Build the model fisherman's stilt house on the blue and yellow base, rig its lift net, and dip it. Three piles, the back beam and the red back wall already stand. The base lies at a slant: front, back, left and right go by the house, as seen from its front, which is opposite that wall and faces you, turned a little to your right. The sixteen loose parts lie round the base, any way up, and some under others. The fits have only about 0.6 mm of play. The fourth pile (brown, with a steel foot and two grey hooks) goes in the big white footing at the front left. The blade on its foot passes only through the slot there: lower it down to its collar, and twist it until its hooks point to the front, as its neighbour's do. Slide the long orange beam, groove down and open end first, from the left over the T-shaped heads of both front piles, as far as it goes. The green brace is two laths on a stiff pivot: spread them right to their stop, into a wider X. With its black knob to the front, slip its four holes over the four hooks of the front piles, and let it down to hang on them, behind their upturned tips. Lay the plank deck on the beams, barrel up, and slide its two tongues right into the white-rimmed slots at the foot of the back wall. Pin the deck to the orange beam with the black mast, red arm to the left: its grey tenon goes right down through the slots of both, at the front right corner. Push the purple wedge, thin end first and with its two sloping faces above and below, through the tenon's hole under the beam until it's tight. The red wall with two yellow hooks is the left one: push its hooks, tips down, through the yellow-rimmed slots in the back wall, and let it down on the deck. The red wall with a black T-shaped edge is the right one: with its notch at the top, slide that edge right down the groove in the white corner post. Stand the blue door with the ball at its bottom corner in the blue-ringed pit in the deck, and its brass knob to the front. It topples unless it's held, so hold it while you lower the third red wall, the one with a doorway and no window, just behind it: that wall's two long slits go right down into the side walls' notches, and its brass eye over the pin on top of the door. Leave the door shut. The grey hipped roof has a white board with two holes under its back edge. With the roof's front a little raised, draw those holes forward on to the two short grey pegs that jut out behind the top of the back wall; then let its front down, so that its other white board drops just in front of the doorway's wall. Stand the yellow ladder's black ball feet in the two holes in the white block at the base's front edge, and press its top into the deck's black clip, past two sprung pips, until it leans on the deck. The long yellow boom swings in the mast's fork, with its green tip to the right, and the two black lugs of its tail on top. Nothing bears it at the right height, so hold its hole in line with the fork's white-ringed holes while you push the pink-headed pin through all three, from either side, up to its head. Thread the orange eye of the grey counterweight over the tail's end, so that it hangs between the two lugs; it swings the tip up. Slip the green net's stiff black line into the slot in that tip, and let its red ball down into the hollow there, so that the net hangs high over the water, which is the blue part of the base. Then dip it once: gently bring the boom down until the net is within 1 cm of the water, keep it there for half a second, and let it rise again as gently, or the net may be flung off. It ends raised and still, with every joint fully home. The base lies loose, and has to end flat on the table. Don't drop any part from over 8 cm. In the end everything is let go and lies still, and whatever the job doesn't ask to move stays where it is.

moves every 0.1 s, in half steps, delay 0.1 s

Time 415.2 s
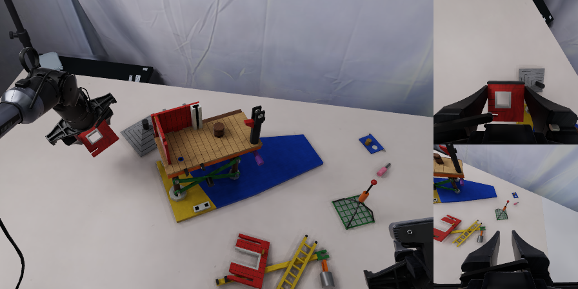C552 R574627298516567572595471506023 L426655378496594533575482563071

R490492512497480484500 L543474444497496484490
R488490512497480484500 L546478446497496484490
R486490514497478482500 L549478439495496483490
R481488517497476482500 L557478428493496481490
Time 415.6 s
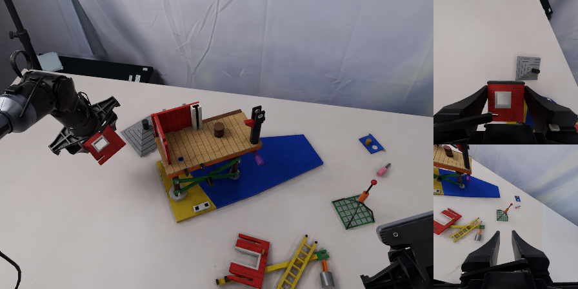C552 R572626299514567573591463517023 L433651369503595531572476565071

R488490514497482484500 L545482444495496485490
R488490514497482484500 L547484443493496483490
R486490514497480482500 L551486439493496481490
R482490515497476480500 L561484429490496477490
